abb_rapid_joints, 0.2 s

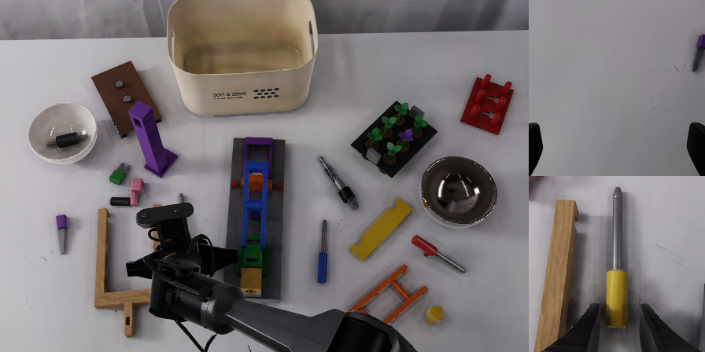R joints 53 135 -101 -35 48 75, 346 109 21, 53 4 -85, 10 -99 2, 27. L joints 25 59 -43 -5 52 6, 220 397 191, 42 19 -89, 41 -91 0, 100. Camera -3 -4 968, 45 -1 -89, -3 -100 0
T_ROB_R: MoveAbsJ [52.7,135.1,-101.5,-34.7,47.6,74.6], vmax, fine, tool0;
T_ROB_R: g_MoveTo 26.9;
T_ROB_L: MoveAbsJ [25.3,59.0,-43.3,-5.1,51.9,6.1], vmax, fine, tool0;
T_ROB_L: g_MoveTo 99.8;

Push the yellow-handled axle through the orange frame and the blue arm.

T_ROB_R: MoveAbsJ [52.2,136.1,-102.0,-35.6,46.1,75.4], vmax, fine, tool0;
T_ROB_R: g_MoveTo 25.8;
